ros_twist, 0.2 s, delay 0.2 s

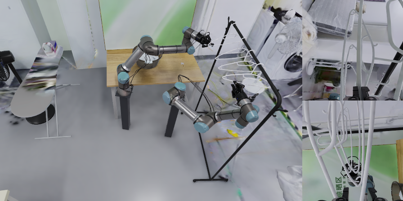R -262 -643 581, 96 29 3, 1 7 -100, 30. L 192 -495 605, -58 -82 -3, 4 -7 100, 7. Camera -1387 -127 1539, 65 5 -76, 16 -98 7

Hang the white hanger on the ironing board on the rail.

right_twist: {linear: {x: 0.000, y: 0.000, z: 0.000}, angular: {x: 0.00, y: 0.00, z: 0.00}}
right_gripper: {position: 0.030}
left_twist: {linear: {x: 0.019, y: -0.059, z: -0.008}, angular: {x: 0.00, y: 0.00, z: 0.00}}
left_gripper: {position: 0.000}
